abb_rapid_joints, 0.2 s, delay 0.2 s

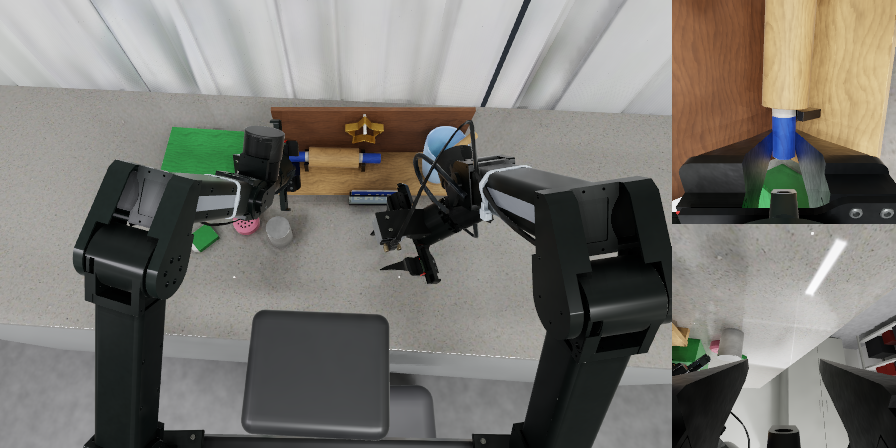R joints 9 121 70 -41 -46 -97, 323 -79 117, -16 69 -71, -97 -23 0, 64. L joints -17 138 77 19 2 -102, 536 84 67, 68 -24 -69, -71 -2 -70, 19. Camera 90 -10 814, 37 2 -93, 0 -100 -2
T_ROB_R: MoveAbsJ [9.0,121.1,69.7,-40.6,-46.3,-96.8], vmax, fine, tool0;
T_ROB_R: g_MoveTo 63.5;
T_ROB_L: MoveAbsJ [-17.2,138.1,76.6,18.7,1.7,-102.2], vmax, fine, tool0;
T_ROB_L: g_MoveTo 19.4;

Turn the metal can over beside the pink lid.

T_ROB_R: g_MoveTo 64.1;
T_ROB_L: MoveAbsJ [-17.7,138.6,76.7,18.9,0.4,-101.4], vmax, fine, tool0;
T_ROB_L: g_MoveTo 6.3;
